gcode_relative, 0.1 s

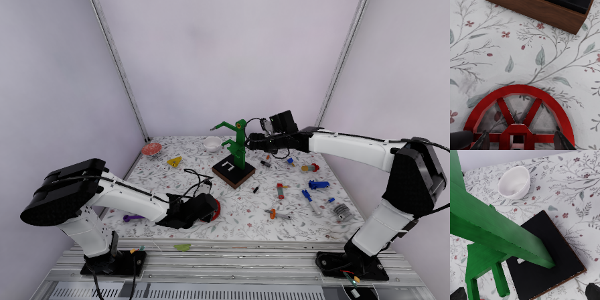R 392 -109 223, 61 52 -60, 30 -85 -43, 95. L 208 97 48, 69 -23 -68, -31 -95 0, 52. Camera -176 4 666, 77 2 -64, 1 -100 -2

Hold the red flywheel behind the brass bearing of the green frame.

T2 G91 G1 X1.7 Y-0.7 Z-1.3 A0.0 B0.0 C0.0 S52.0
